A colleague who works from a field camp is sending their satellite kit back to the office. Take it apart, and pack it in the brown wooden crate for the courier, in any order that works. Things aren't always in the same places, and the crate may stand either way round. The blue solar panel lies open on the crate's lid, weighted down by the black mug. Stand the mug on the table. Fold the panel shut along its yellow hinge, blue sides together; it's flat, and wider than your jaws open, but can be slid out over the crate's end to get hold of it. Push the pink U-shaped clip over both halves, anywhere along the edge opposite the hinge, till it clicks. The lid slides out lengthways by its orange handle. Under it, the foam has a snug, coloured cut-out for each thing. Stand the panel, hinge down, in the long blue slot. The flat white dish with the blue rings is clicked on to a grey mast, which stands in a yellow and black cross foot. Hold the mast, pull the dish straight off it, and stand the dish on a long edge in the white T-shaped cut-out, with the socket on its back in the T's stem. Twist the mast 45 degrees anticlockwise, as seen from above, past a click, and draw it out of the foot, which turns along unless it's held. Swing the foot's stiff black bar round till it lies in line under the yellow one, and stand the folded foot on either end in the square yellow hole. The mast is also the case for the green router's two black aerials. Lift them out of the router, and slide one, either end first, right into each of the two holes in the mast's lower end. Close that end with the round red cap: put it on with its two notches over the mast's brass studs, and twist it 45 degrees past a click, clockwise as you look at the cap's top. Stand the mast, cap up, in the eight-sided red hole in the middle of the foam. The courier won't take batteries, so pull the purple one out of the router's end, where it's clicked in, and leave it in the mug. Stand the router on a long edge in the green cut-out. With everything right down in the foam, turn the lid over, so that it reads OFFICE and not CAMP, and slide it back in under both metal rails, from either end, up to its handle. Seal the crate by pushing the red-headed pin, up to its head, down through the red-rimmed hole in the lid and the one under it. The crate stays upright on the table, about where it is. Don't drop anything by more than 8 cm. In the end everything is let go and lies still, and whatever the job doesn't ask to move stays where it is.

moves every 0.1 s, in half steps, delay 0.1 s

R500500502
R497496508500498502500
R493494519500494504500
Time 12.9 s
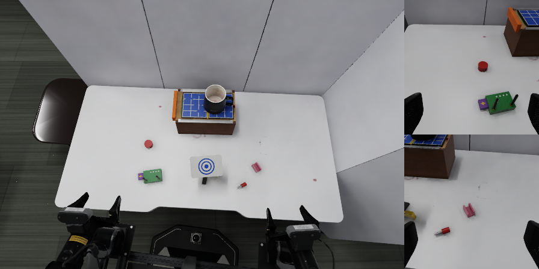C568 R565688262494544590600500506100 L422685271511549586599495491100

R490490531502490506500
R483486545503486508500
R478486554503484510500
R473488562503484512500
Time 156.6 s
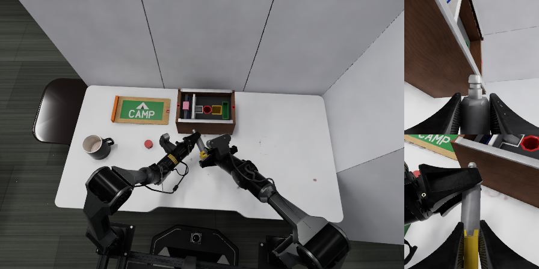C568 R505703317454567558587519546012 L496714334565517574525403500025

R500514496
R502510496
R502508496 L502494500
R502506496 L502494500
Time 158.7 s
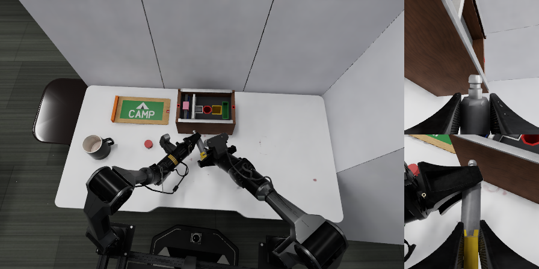C568 R504704317458571556587516546012 L496715333565518574526403500025

R505502490506500504490 L498496504
R507502487506500504490 L498496504
R507504489500500500490 L496496504
R507502491494500496490 L498496504
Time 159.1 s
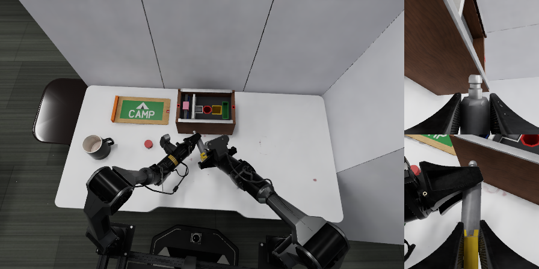C568 R505704316457569558587516546012 L496715333565518573526404500025

R507502491489498493490 L498496504
R509504489485496491490 L498496502
R507504485492498497490 L498496502
R507502485498500500490
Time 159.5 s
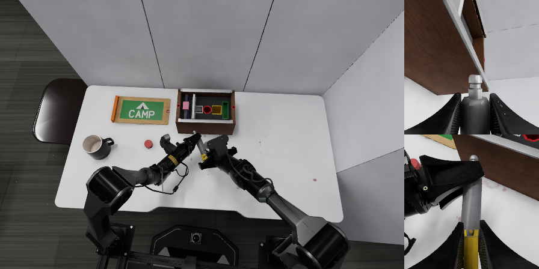C568 R505704315458573555587515547012 L496715333566518573526403500025

R508504479502502502490
R514504473504502502490
R518506467
R512486471508500505490 L498516498498500506490
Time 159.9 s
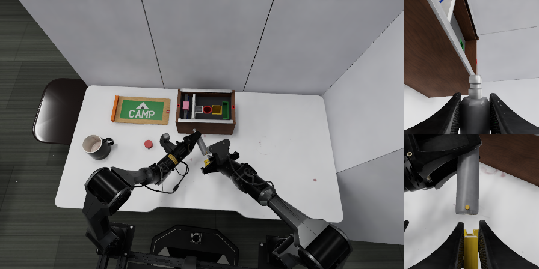C568 R510712308463579550588513545012 L497708334566510575519402497025

R496454494515500513490 L497540492493502515490
R485444509517500517490 L497542492493502515490
R481444517517500517490 L498538494493502513490
R481444519517500517490 L498532494495502510490
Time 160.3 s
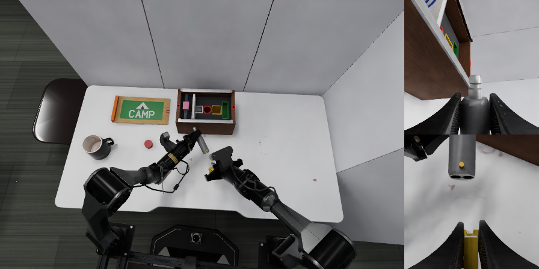C568 R512713305464579549588513545012 L497710334566513574521402497025

R479444520517500517490 L498520494496500506490
R479446520517500515490 L500510496
R483454519515500513490
R487466515511500509490
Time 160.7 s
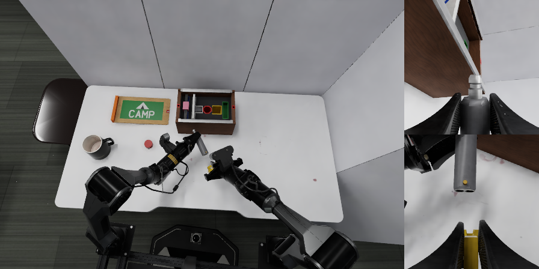C568 R510710306461576552588514546012 L496713334565516574525403499025

R493480509506500506490
R496490504
hold
hold
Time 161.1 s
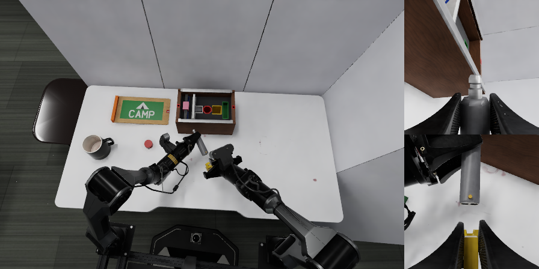C568 R509707308458573555587515546012 L496713334565516574525403499025

hold
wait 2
R510458527509498487490
R522414555520496474490
R524392586524504472490
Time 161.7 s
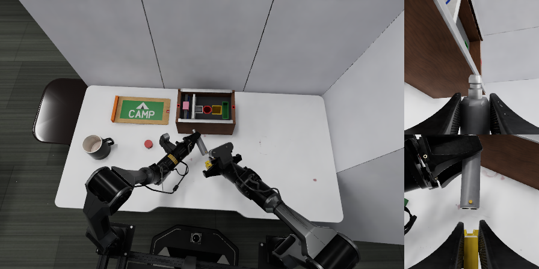C568 R509702310459572556587512548012 L496713334565516574525403500025

R526394604522514476490
R521418625515528485490
R516438637509534489490
R517470647504540494490
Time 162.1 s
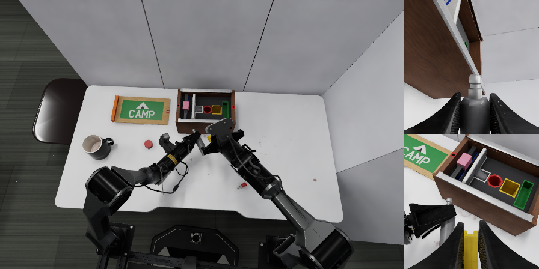C568 R509682328470566569591498542012 L496713334565516575525403500025

R517492653498544496490
R527524648494546498490
R535546642492548499490
R543566617490546497490
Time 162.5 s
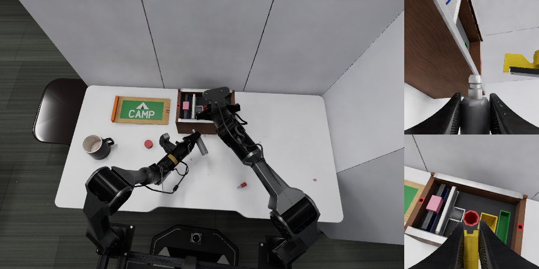C568 R510679354486564575598499520012 L496713334565516574525403500025

R547576599490542495490
R543578563492530495490
R535574538494520494490
R525550518496512494490
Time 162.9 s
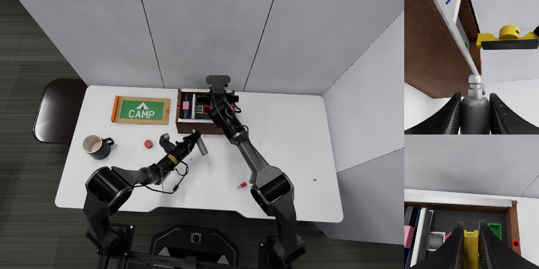C568 R515691370502568574600499499012 L496713334565516574525403500025

R517526509498506496490
R512514505
R512510505
R512510505
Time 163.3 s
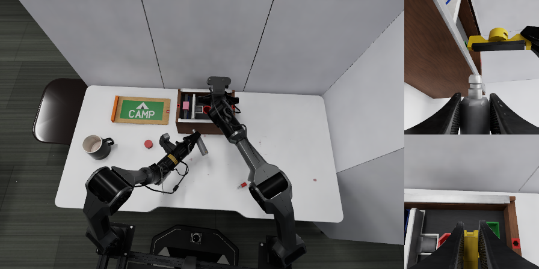C568 R516694370503568573600499497012 L496713334565516574525403500025

R512510505
R510510503
R506510502
R502508500
R500504500
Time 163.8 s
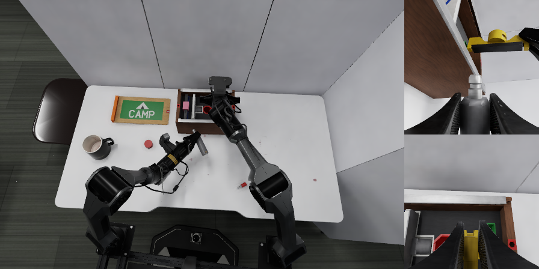C568 R517694371505568573600497496012 L496713334565516574525403500025

hold
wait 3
R500506502498500500490
R500510502
R500510504496500500490
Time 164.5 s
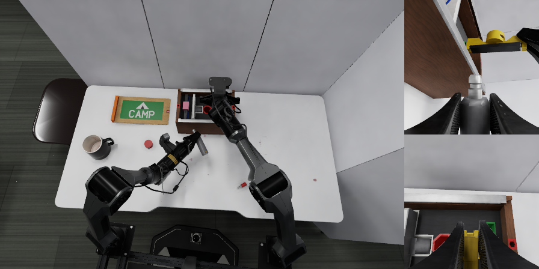C568 R517695371505569573600497496012 L496713334565516574525403500025

R500512504
R500512502494500500490
R500514500492498501490
R498516500492498501490
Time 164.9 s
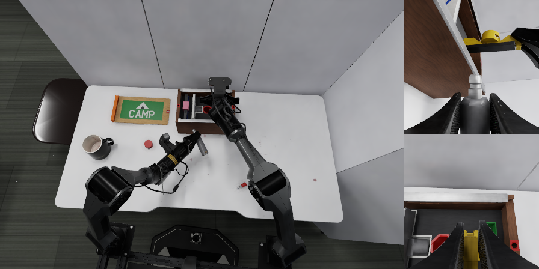C568 R517698372505570572600497496012 L496713334565516574525403500025

R500518500490500501490
R502518500490500501490
R502514498492500501490
R502516498492500501490
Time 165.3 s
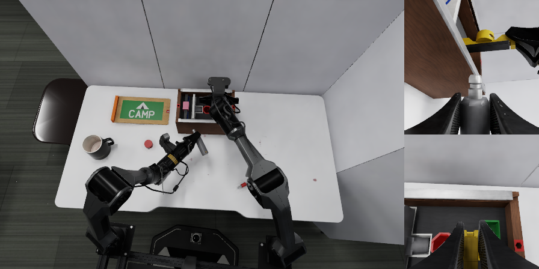C568 R517700373504572569600498497012 L496713334565516574525403500025

R502516498492500501490
R500516500490500501490
R502516500490500501490
R502518498490500499490
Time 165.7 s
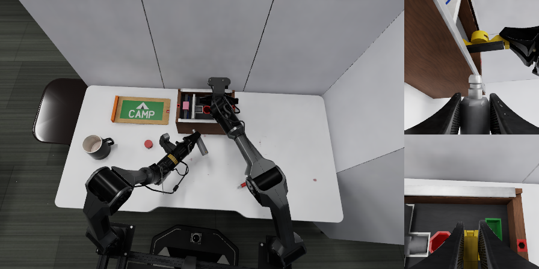C568 R517703373504574567600498497012 L496713334565516574525403500025

R502518498490500499490
R500518498490500501490
R500518498490500501490
R502512498492500501490
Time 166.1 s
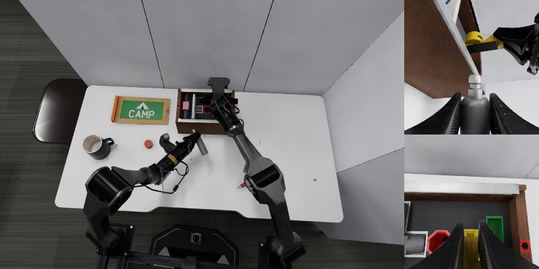C568 R517706374504577564600498497012 L496713334565516574525403500025

R502512496494500500490
R502514494
R500516494
R500518494
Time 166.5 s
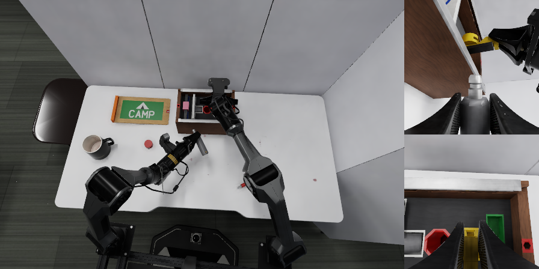C568 R517709374504578562600497497012 L496713334565516574525403500025

R500514496498498500490
R500512496
R500510496
R500510496
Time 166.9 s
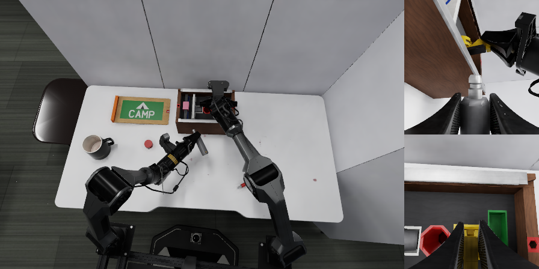C568 R517713373504579561600497498012 L496713334565516574525403500025

R502506496
R502506496
R502510496
R502512496
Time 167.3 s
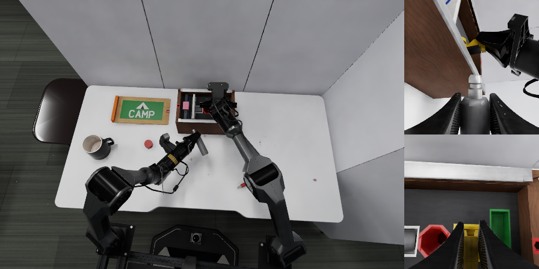C568 R517715373504579561600497498012 L496713334565516574525403500025

R502512496
R502512496
R502512498
R502514498
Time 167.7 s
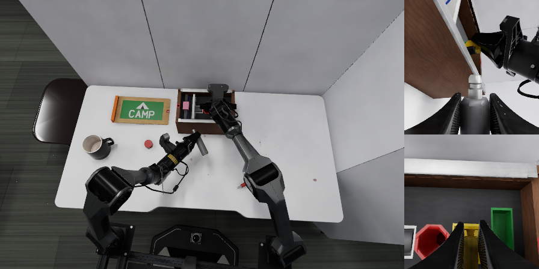C568 R517717373503579561600497498012 L496713334565516574525403500025

R502516498
R502520498
R502518498
R500520498
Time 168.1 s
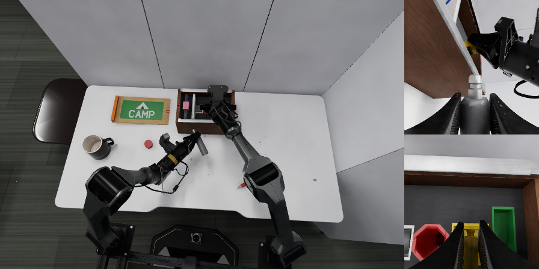C568 R517719373503579562600497498012 L496713334565516574525403500025

R500522500
R500524500
R500524500
R500528500
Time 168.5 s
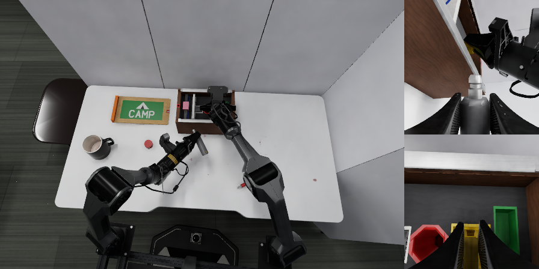C568 R517721374503578562600497498012 L496713334565516574525403500025

R500532498
R502538498
R500544498
R500500500500500500490
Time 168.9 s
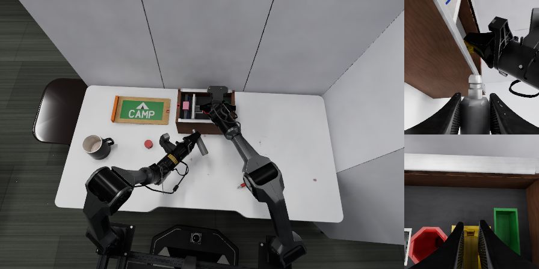C568 R517721374503578563600498498012 L496713334565516574525403500025

hold
R500506500
R500506500
R500506500500500500514 L484484507493504519490
R500506500500500500511 L471470512489508537490
R500490500500500500507 L437450521488502549490
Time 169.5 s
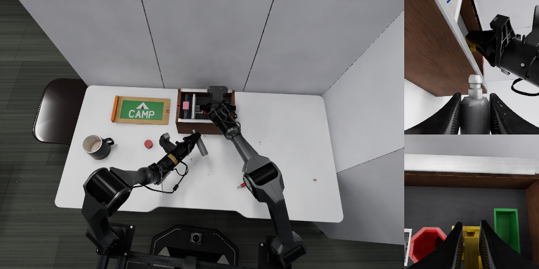C568 R517721374503577563600498498018 L495713334565522573530405502025

R502476496 L410438529490494553490
R499456492 L384430531491482547490
R499440486 L368426530493474541490
R484436473494494498500 L364420530496466524490
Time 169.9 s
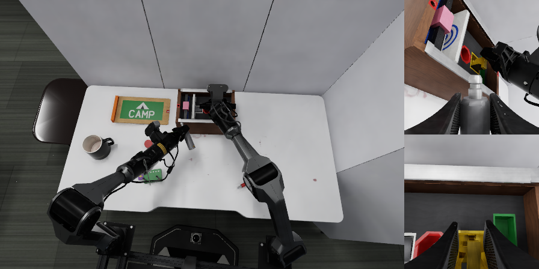C568 R517717375503577564600498498023 L481703338554543573554416509025

R471434464494488498500 L364414532499460508490
R448450446490478497500 L383414539503460488490
R425464431488470495500 L397414544508460469490
R401486413486460495500 L420422554517462453490
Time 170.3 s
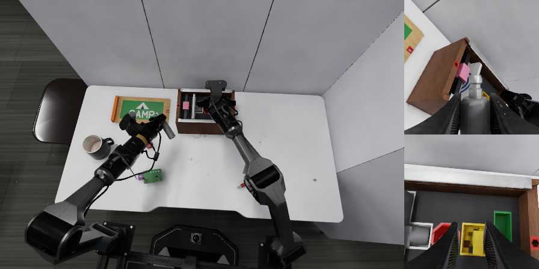C568 R513708371500578563600497504023 L461690343536545582554419521025

R388502402483452493500 L436428561524466442490
R383518388483446493500 L453446564532472445490
R383524380483444491500 L459472563532476451490
R386524374485442493500 L481520546522488478490
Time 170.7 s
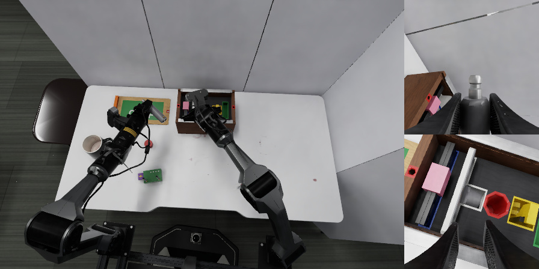C568 R495709356488583555595494530023 L452681353531525592526405517025

R390520372486442495500 L500556528514498501490
R398518367488442497500 L503546514507502508490
R406516363488442497500 L498522506504500506490
R413516356490442497504 L496498502
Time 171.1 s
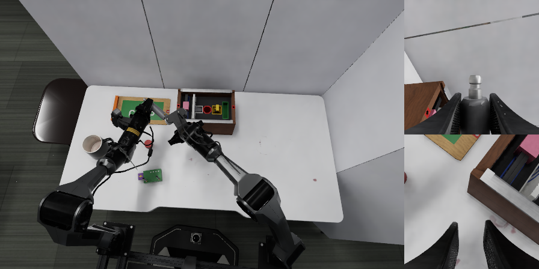C568 R478713335476588542581494559022 L452689357530518594523403512025

R419516352490442497500 L496492502
R427518353490444499500 L496494502
R435518358492446499500 L496494502
R446522374492452501500 L496496500
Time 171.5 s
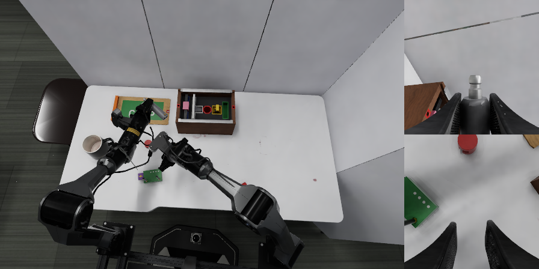C568 R466717313467590528558496582025 L451689357529518594524403511025

R455526387494458500500 L496496500
R462534423494472502500
R467542454496482502500
R478530478496492502500
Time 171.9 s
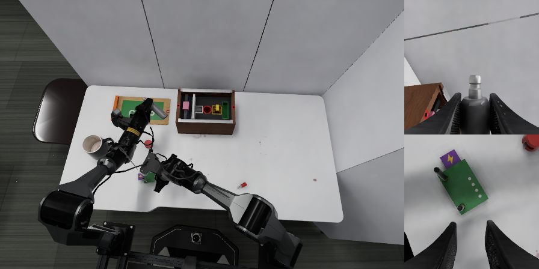C568 R458722297462591518539498592025 L451688357529517594524403510025

R491524487
R497516486
R497510486
R497510486
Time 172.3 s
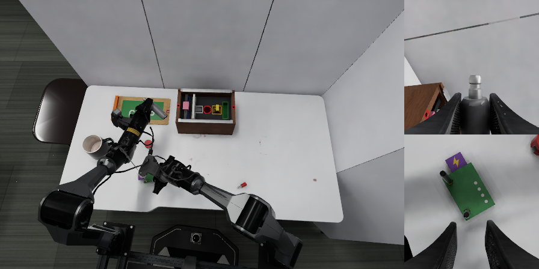C568 R457724296461590517538499593025 L451688357529517594524403510025

R499510486
R499510490
R500506494
R500502496
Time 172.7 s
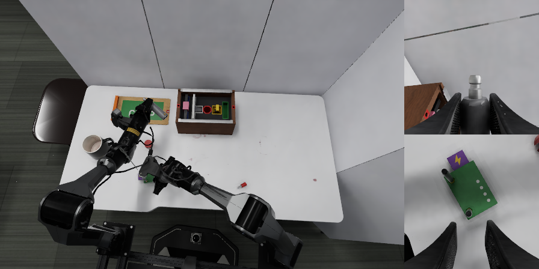C568 R457725295461591516537500593025 L451688357529517594524403510025

hold
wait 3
R492518501
R486536503502500502500
R481548507
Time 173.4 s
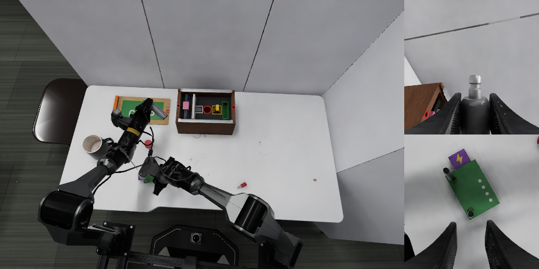C568 R456727295461591515537500593025 L451688357529517594524403510025

R477552510502500506500
R485534509
R490514507
R494500504
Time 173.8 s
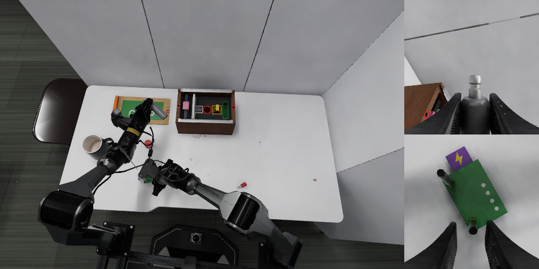C568 R454734295460590516537500593025 L451688357529517594524403510025

R496496504
R496496504
R496496504
R498498504500500502474
R498498502500500500474
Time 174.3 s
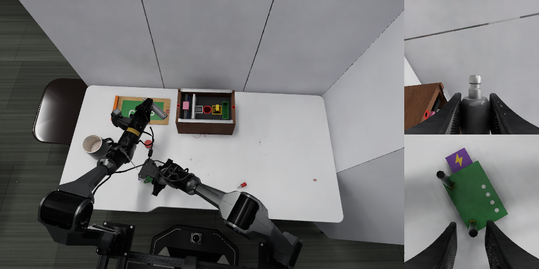C568 R454734295460590516537500593011 L451688357529517594524403510025

R498498502500500500489
R498498502500500500494
R500498502500500500494
R500498500500500500494
